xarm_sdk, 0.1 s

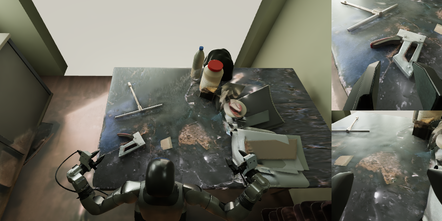R 163 -346 231, 85 46 -26, 47 -88 -3, 82. L 188 334 135, 80 -52 -30, -53 -85 3, 36. Camera -165 3 1080, 57 -1 -82, 2 -100 3
right.set_servo_cartesian([162.7, -346.2, 231.0, -173.1, -75.0, 21.2])
right.set_gripper_position(850)
left.set_servo_cartesian([188.3, 334.3, 134.5, 173.7, -72.1, -26.1])
left.set_gripper_position(370)

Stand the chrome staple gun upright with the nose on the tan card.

left.set_servo_cartesian([220.8, 316.9, 116.6, 179.4, -68.5, -37.0])
left.set_gripper_position(285)
